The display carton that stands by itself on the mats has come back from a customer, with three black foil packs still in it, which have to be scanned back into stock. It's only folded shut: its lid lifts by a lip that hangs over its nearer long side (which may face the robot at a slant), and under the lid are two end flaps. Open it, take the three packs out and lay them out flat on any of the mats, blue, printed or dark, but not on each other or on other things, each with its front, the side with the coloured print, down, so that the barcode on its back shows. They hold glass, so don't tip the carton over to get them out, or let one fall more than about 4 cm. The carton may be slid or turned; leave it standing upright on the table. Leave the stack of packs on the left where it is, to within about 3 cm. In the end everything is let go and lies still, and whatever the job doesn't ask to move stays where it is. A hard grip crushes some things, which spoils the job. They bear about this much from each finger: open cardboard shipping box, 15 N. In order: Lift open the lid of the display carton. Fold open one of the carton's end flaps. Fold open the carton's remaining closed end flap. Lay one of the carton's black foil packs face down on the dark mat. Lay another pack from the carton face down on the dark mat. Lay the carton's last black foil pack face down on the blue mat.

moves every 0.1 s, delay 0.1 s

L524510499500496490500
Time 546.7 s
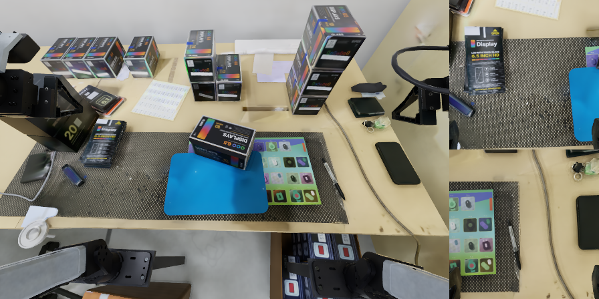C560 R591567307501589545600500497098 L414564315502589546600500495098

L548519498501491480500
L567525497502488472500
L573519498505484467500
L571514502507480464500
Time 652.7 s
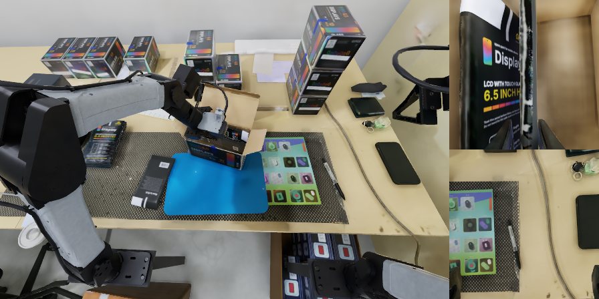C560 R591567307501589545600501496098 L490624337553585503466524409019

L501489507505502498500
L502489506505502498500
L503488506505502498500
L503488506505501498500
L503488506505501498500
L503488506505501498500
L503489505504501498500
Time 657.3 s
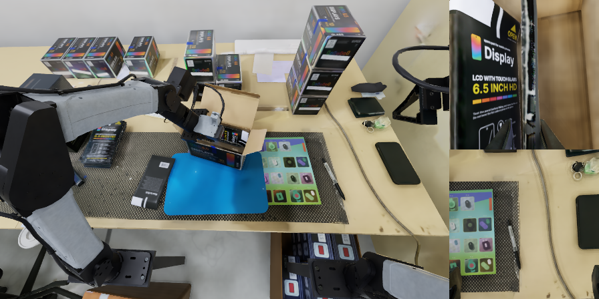C560 R591567307501589545600501496098 L488624335554584505465528411018

L500500500500500501492
L500500500500500501493
L500500500500500500494
L500500500500500501495
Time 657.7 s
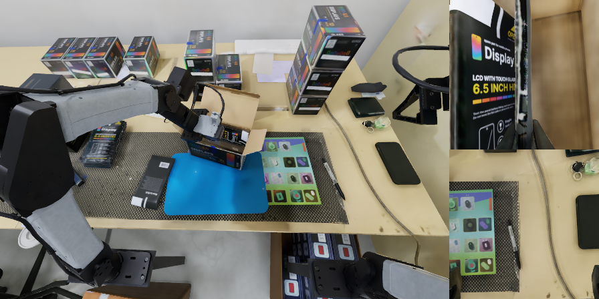C560 R591567307501589545600501496098 L488624335554584505465528411010

L500500500500500501495
L500500500500500500495
L500500500500500500505
hold
hold
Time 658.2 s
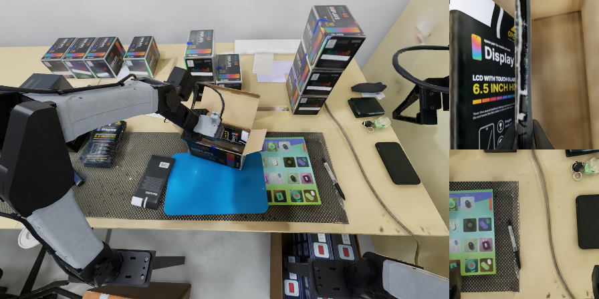C560 R591567307501589545600501496098 L488624335554584505465528411010

hold
L500496499
L500492499
L499474496
L498455495
L498435493
L497424492
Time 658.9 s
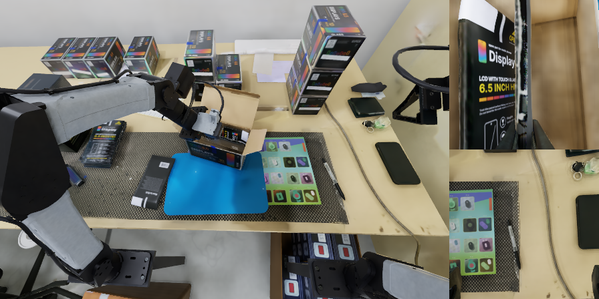C560 R591567307501589545600501496098 L488617335555584505465529411010

L495425487
L493432483496500502500
L493459483493500503500
L494483484493500504500
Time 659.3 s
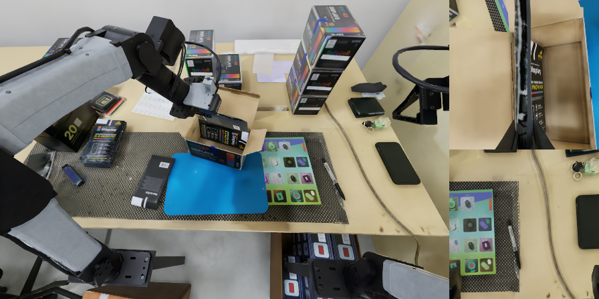C560 R591567307501589545600501496098 L489593336557581511466535413010

L494501486492500504500
L496504490494500503500
L498502494496500502500
L500501496
